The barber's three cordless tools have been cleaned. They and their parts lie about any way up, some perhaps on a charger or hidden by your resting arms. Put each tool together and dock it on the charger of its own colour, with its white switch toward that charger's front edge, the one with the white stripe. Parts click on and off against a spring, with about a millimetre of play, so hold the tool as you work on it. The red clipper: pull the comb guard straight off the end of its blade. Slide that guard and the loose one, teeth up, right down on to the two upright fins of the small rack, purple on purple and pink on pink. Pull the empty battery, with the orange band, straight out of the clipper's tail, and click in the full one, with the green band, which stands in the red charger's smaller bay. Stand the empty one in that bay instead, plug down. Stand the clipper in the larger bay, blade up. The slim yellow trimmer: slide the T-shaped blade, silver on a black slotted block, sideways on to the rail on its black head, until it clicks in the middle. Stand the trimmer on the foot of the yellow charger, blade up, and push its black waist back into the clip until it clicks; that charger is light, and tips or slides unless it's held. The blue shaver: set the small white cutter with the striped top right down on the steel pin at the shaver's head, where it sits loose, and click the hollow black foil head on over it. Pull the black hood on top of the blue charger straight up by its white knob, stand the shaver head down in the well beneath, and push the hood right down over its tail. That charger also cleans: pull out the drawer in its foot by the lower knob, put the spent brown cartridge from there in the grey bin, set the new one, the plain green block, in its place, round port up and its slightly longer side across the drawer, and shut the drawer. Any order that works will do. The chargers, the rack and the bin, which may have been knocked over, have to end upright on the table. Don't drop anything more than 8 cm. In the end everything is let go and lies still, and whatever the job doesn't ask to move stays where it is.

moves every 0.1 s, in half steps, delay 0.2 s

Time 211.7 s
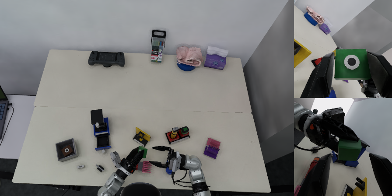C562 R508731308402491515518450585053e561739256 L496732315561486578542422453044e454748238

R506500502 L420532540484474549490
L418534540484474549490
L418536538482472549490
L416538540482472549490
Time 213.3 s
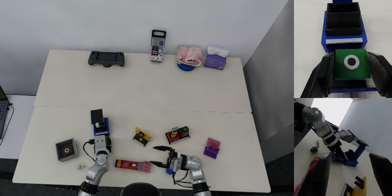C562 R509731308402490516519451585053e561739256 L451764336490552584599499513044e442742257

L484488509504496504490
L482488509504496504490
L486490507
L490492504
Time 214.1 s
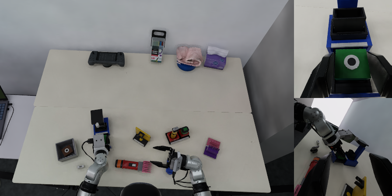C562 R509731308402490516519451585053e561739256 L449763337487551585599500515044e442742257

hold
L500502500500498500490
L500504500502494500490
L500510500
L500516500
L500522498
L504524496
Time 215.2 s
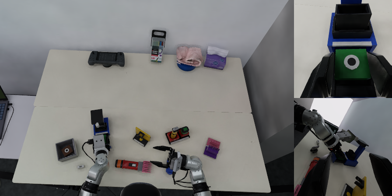C562 R509731308402490516519451585053e561739256 L448765338484549586598500518044e443743257

L504508496
L504508496
L504506496
L502504498
hold
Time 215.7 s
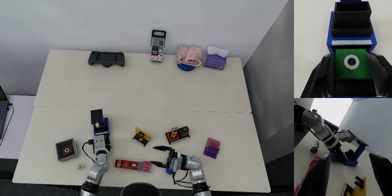C562 R509731308402490516519451585053e561739256 L448766337485549586598500518044e443743257

hold
hold
L500500500500500500516
L500500500500500500516
L500500500500500500513
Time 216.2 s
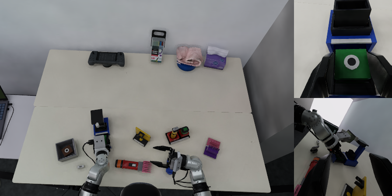C562 R509731308402490516519451585053e561739256 L449766337485550585598500518044e443743257

hold
hold
hold
hold
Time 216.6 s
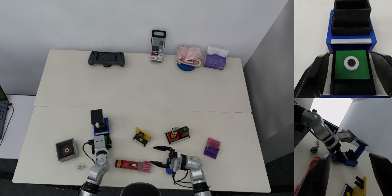C562 R509731308402490516519451585053e561739256 L449766337485550585598500518058e443743256

L505488480
L508476460
L513468429492498496500
L514464417486496491500
L518476413471498489470
L520488415463502490470
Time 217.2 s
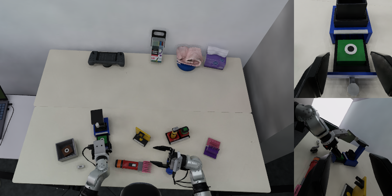C562 R509731308402490516519451585053e561739256 L450763329484553584598500519058e442744252

L517510441466508496483
L514522465472512499500
L507520486484508501500
L502512492490504500500
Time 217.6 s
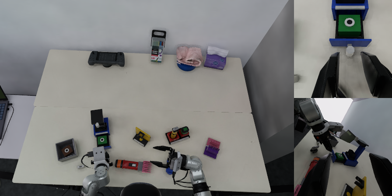C562 R509731308402490516519451585053e561739256 L452762317487568572598499519029e443745249

L500504496
hold
hold
hold
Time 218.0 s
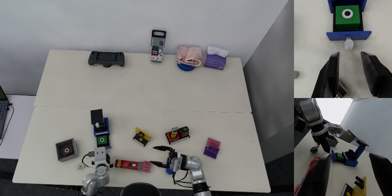C562 R509731308402490516519451585053e561739256 L453764315489571569599500516029e443745250

L498510510500500498500
L497516518
L495514516
L497514514
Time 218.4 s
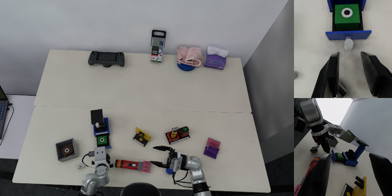C562 R509731308402490516519451585053e561739256 L453764316489572569599499516029e443744250

L497514514
L497514516
L498510510
L498510510
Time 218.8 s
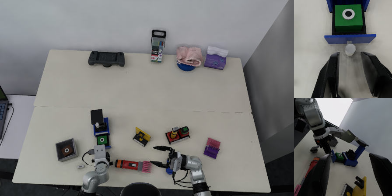C562 R509731308402490516519451585053e561739256 L452767319489572568599499516029e443744251

L499510512
L497512514
L498510510
L498504506
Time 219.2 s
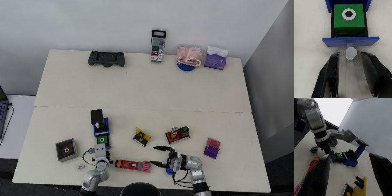C562 R509731308402490516519451585053e561739256 L452769320489572568599499516029e443744252

L500500504
L500498504502500500472
L500498502502500500472
L500498502502500500486
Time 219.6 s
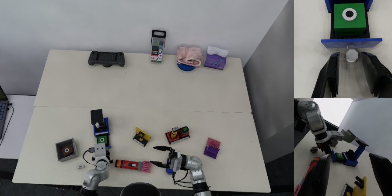C562 R509731308402490516519451585053e561739256 L452770321489572568599499516015e443744253

L500498502502500500487
L500498502502500500487
L500498502502500500487
hold
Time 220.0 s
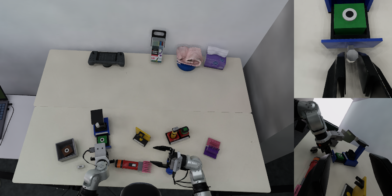C562 R509731308402490516519451585053e561739256 L452770321489572569599499516014e443744253

hold
hold
hold
L497500516
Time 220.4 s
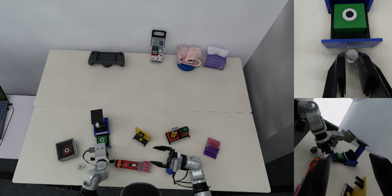C562 R509731308402490516519451585053e561739256 L452770321489572569599499516014e443744253

L493500530
L492502542
L492502542
L492502542
L492502538
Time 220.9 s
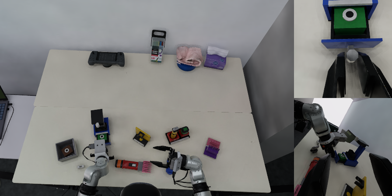C562 R509731308402490516519451585053e561739256 L451770326489571569599499516014e442743257

L493502530
L495502524
L495502520
L495502518
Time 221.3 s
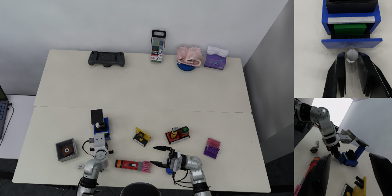C562 R509731308402490516519451585053e561739256 L450770333489571569599499516014e443741262

L497500516
L497500514
L497500516
L497502516
